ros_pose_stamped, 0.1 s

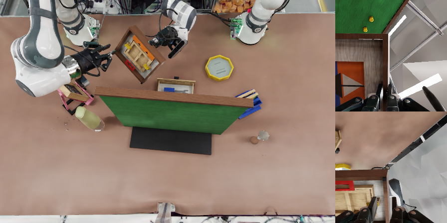R 349 -220 354, -72 56 -42, -69 -64 33, 26. L 324 -51 357, 71 -44 55, -21 61 77, 8. Camera 870 30 1042, -34 -1 -94, 0 100 -2
right_pose: {position: {x: 0.3489, y: -0.2203, z: 0.3539}, orientation: {x: -0.731, y: 0.416, z: 0.535, w: 0.076}}
right_gripper: {position: 0.0258}
left_pose: {position: {x: 0.3239, y: -0.0515, z: 0.3573}, orientation: {x: 0.358, y: 0.313, z: 0.260, w: 0.840}}
left_gripper: {position: 0.0081}

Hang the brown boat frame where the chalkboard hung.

right_pose: {position: {x: 0.3504, y: -0.2186, z: 0.3557}, orientation: {x: -0.730, y: 0.414, z: 0.537, w: 0.083}}
left_pose: {position: {x: 0.3240, y: -0.0514, z: 0.3573}, orientation: {x: 0.358, y: 0.313, z: 0.260, w: 0.840}}
left_gripper: {position: 0.0000}
